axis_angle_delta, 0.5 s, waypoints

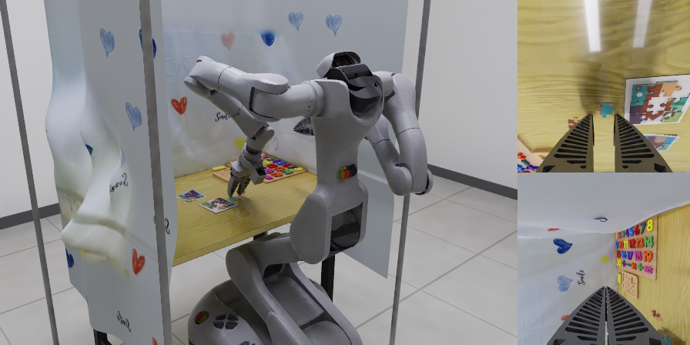R 427 -255 257, 93 -1 -37, -37 3 -93, 0. L 517 -12 23, 50 -2 -87, 4 100 0, 35. Camera -1018 1156 810, 72 -60 -34, -64 -77 0

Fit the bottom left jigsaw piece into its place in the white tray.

right position: 0.0 0.0 0.0; rotation: -0.30 -0.89 0.34 0.1
left position: -0.2 0.1 -0.7; rotation: -0.10 -0.73 0.67 0.7; gripper: 3.2
